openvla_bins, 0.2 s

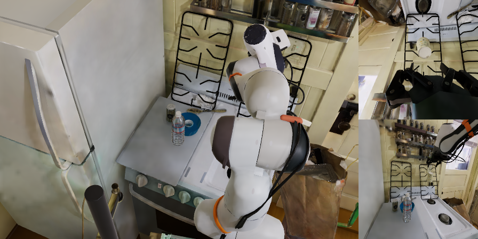R 356 -222 1374, 36 10 93, -85 -36 38, 86. Camera 1262, 0 -66 -75

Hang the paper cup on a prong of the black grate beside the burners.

128 128 128 128 128 128 255
